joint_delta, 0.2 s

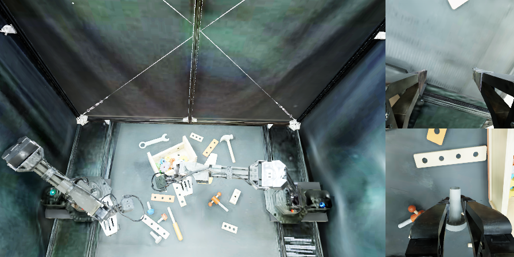R joints -6 29 -22 0 81 -23, 57 22 122, 1 0 -100, 96 30 1, 13. L joints -34 -33 54 0 60 -58, -107 314 110, -7 -12 -99, -91 -40 11, 59. Camera -225 26 1227, 45 -3 -89, 1 -100 4

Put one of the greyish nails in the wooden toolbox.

R454552417502531429487
